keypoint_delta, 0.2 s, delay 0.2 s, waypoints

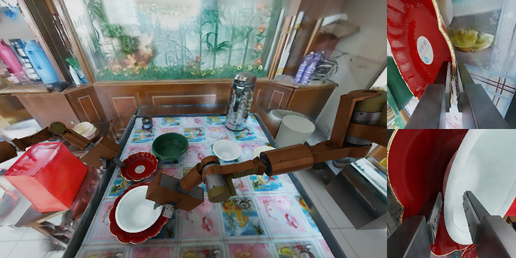R -115 542 251, -56 83 0, -83 -56 -1, 19. L -323 573 451, 63 77 0, -77 63 -1, 3. Base. Camera 597, 0 62 78, 100 0 0

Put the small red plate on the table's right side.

R510480500512508500488492500 L496484496501499498495505498 B500500500
